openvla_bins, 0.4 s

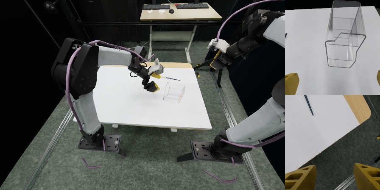R 387 -179 543, -16 14 98, 57 -80 21, 45. L 91 -72 587, 81 45 37, -15 77 -62, 94. Camera 563, -4 -58 -81

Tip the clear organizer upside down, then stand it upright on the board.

128 128 127 128 128 129 123 131 132 127 129 134 129 255
